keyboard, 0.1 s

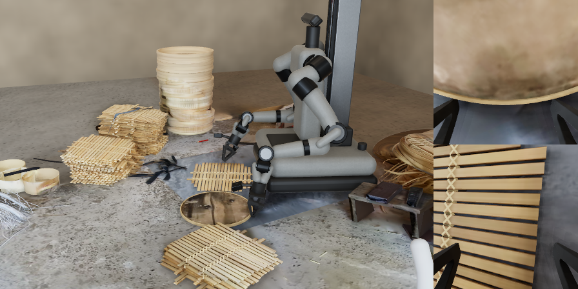R 39 866 2156, -48 83 -29, -5 31 95, 90. L 155 893 1656, -15 99 4, 14 -2 99, 90. Base. Camera 908, 0 34 94, 100 0 0

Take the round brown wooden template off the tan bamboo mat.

R> x1 L> a7 w1 x1
